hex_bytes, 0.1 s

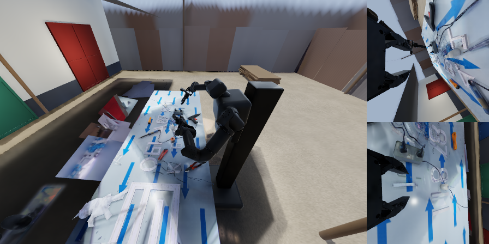R -29 854 1560, -53 85 2, 5 1 100, 78. L -66 707 1025, -26 14 96, -89 -42 -18, 69. Camera 944, 0 61 79, 100 0 0

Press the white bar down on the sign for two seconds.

7FC8018028008008003E480080080080080080052C
